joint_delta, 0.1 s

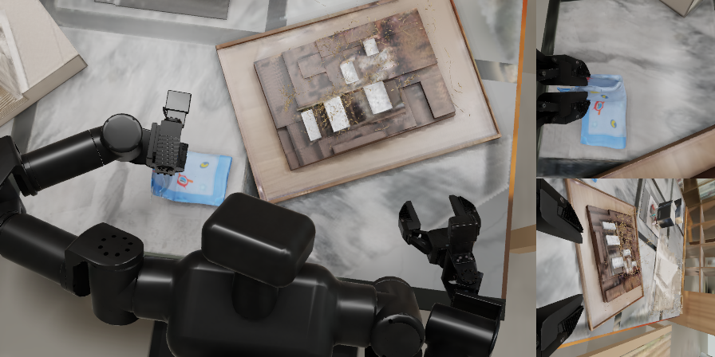R joints 58 -8 -48 -161 -30 46 31, 263 -326 256, 79 23 -57, 27 -96 -2, 82. L joints -48 67 -70 -127 145 31 90, 271 253 145, 0 18 -98, -1 -98 -18, 9. Camera 18 -19 1703, 16 2 -99, 14 -99 0

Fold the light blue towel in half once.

L380479362485504439502491
